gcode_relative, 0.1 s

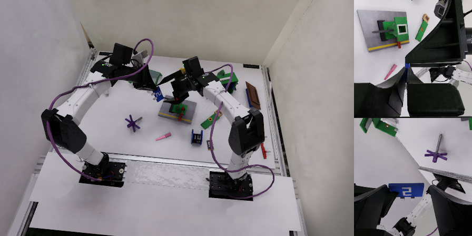R 332 49 226, 21 72 -66, -60 -44 -67, 78. L 335 89 253, 39 -67 -63, -22 -73 65, 6. Camera -161 -50 922, 47 3 -88, 10 -99 2

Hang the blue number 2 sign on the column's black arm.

T1 G91 G1 X-2.5 Y-6.0 Z4.5 A-0.1 B0.2 C0.0 S78.4
T2 G91 G1 X0.9 Y0.4 Z-2.0 A0.0 B0.0 C0.0 S0.0
